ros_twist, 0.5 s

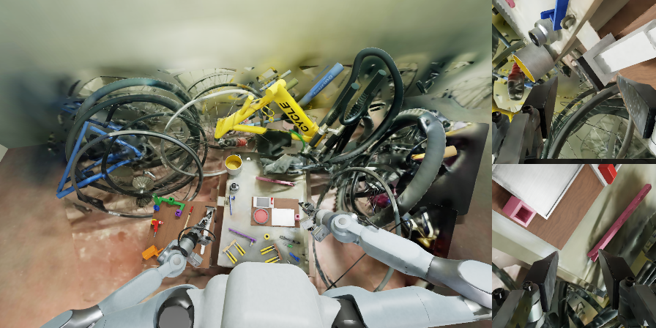R 405 -206 121, 51 32 -80, 55 60 59, 38. L 351 247 90, 78 -26 -56, -31 62 -72, 52. Camera 79 34 1187, 46 3 -89, 5 -100 -1

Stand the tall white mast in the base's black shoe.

right_twist: {linear: {x: 0.025, y: 0.032, z: -0.023}, angular: {x: -0.51, y: -0.04, z: 0.46}}
right_gripper: {position: 0.027}
left_twist: {linear: {x: -0.041, y: 0.016, z: -0.026}, angular: {x: 0.63, y: -0.08, z: -0.34}}
left_gripper: {position: 0.042}
